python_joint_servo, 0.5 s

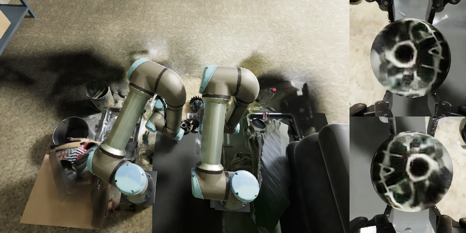R joints 88 -30 122 -181 -77 88, 458 -50 107, 0 24 -97, 100 -1 0, 53. L joints 64 -28 121 -191 -104 -116, 459 74 107, -1 -27 -96, -100 2 0, 53. Camera -141 38 1413, 46 3 -89, 6 -100 0
right.servo_j([1.527, -0.531, 2.123, -3.156, -1.337, 1.540])
right.gripper.move(0.053)
left.servo_j([1.111, -0.481, 2.117, -3.341, -1.818, -2.021])
left.gripper.move(0.053)

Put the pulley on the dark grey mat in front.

right.servo_j([1.557, -0.333, 2.082, -3.317, -1.330, 1.567])
left.servo_j([1.104, -0.284, 2.083, -3.508, -1.824, -2.024])
